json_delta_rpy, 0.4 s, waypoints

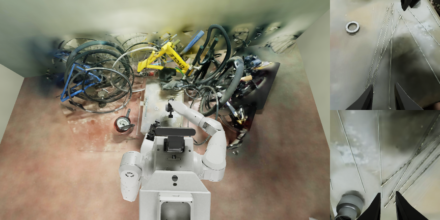R 516 -7 78, -1 1 -100, 0 100 1, 18. L 353 112 128, 66 -24 -71, -35 -94 0, 27. Camera 32 43 1557, 31 0 -95, 2 -100 0

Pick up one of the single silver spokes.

{"right": {"position": {"x": 2.0, "y": -4.2, "z": -4.2}, "rotation": {"roll": 0.2, "pitch": -0.5, "yaw": -0.5}, "grip": 0.21}, "left": {"position": {"x": -1.7, "y": -1.8, "z": -0.8}, "rotation": {"roll": -0.2, "pitch": 0.2, "yaw": 0.1}}}
